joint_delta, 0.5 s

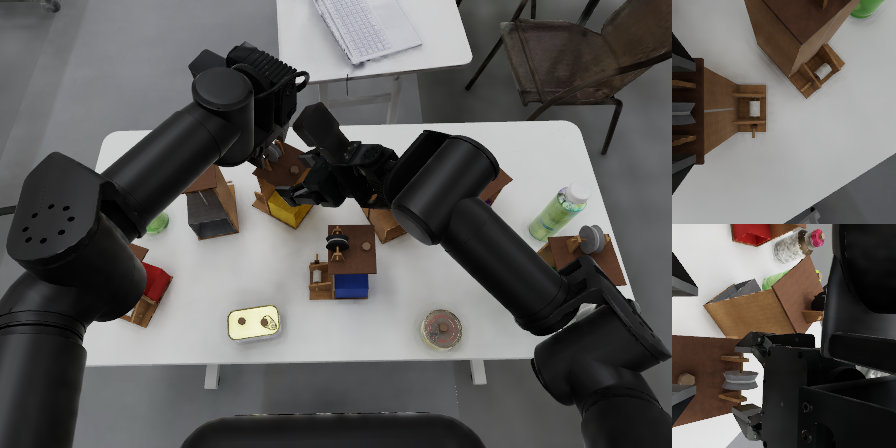R joints -46 -19 46 -96 -36 58 16, 541 72 242, 39 70 -60, 87 -49 -1, 66. L joints -79 11 -87 -43 163 -2 82, 622 127 209, 7 12 -99, 85 -52 0, 62. Camera 147 -11 875, 43 2 -90, 0 -100 -2

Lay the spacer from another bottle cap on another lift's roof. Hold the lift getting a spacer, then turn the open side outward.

R547490501370471565450502 L501525510407498362533459
